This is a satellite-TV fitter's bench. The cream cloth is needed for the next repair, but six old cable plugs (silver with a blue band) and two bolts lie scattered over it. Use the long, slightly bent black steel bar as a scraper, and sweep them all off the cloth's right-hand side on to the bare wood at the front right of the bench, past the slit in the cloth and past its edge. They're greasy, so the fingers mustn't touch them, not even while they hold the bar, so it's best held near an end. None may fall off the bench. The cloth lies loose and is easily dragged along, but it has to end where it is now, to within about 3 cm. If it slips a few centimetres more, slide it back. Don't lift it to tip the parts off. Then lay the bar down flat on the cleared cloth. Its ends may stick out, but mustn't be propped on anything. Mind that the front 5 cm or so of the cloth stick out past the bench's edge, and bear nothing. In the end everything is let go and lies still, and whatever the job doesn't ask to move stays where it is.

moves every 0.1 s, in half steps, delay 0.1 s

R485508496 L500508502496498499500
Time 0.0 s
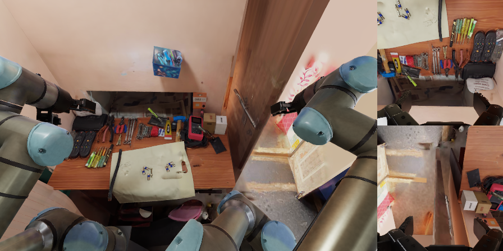C551 R588628364501589546400502499087 L403625365501587549400500501088

R471516493496500499500 L499516504492496498500
R439532487492498500500 L497530505485492494492
R422540482490498499500 L497534505481492493492
R393556475487498501500 L496546507475488492486
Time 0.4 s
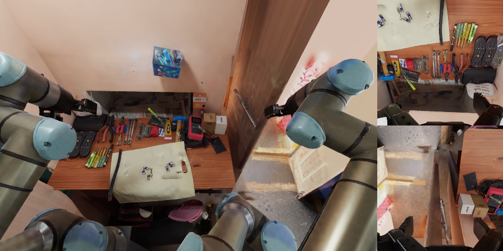C551 R581631362501590544400502499087 L403629366501590544400502498084

R379562471486498498500 L498552510473488491493
R368568468484498498494 L495562511468484490485
R368568468484498498494 L495566513466484489491
R370570469484498500492 L495570513464482489484
